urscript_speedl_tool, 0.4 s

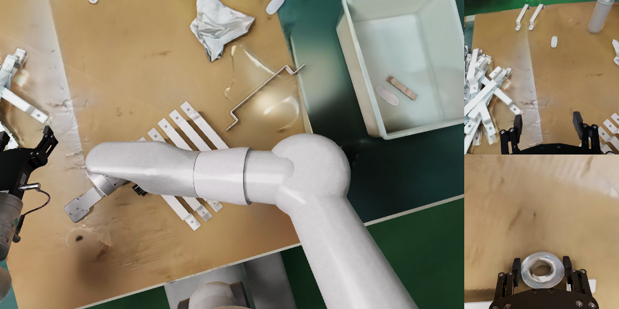R -214 859 -11, -12 99 -10, -65 -1 76, 57. L -342 601 69, -11 59 80, 99 0 14, 70. Camera 874, 4 100 6, 100 -4 0

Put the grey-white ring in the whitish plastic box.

speedl(in_tool([0.061, 0.000, -0.054, 0.00, 0.00, 0.01]), a=5) # right
rq_move(198) # right
speedl(in_tool([0.000, 0.000, 0.000, 0.00, 0.00, 0.00]), a=5) # left
rq_move(0) # left
